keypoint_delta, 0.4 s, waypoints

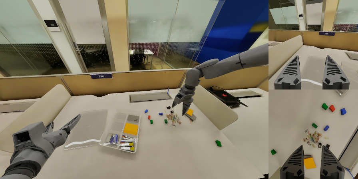R 368 527 387, 6 100 -1, -51 4 86, 83. L -385 397 228, -33 39 86, 93 0 36, 119. Base. Camera 631, 0 62 78, 100 0 0

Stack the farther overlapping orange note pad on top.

R646514537509505512465498490 L500500500500499500500500500 B500500500
